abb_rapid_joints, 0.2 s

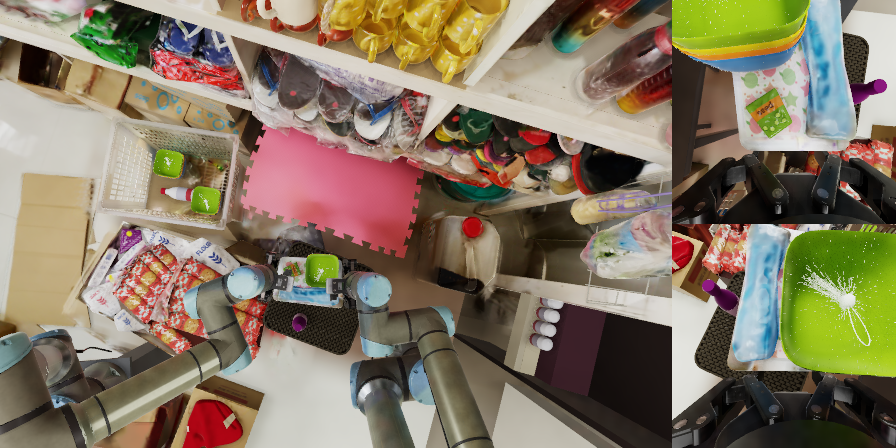R joints 92 -103 151 -138 -80 96, 259 -283 455, 0 18 -98, 100 -6 -1, 76. L joints 17 -63 104 -137 -93 -147, 296 -69 454, -3 -10 -99, -97 26 0, 77. Camera 366 -223 1629, 6 -4 -100, -8 -100 4
T_ROB_R: MoveAbsJ [92.5,-103.4,150.8,-138.1,-79.9,96.4], vmax, fine, tool0;
T_ROB_R: g_MoveTo 75.5;
T_ROB_L: MoveAbsJ [17.3,-62.8,104.4,-136.9,-92.9,-147.2], vmax, fine, tool0;
T_ROB_L: g_MoveTo 76.8;

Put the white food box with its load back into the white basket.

T_ROB_R: MoveAbsJ [94.8,-110.5,143.5,-124.4,-79.7,98.8], vmax, fine, tool0;
T_ROB_R: g_MoveTo 75.0;
T_ROB_L: MoveAbsJ [18.3,-68.8,102.1,-129.1,-93.1,-146.1], vmax, fine, tool0;
T_ROB_L: g_MoveTo 76.2;
